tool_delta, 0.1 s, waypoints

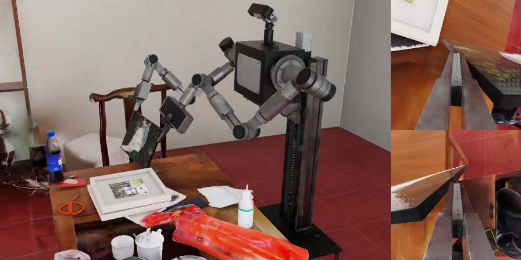R -306 673 2019, -31 85 -43, -32 33 89, 0. L -152 677 1732, -53 85 1, -53 -34 78, 0. Camera 864, 0 34 94, 100 0 0

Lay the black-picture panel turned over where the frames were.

R580500555508531492500 L575524557491530508500
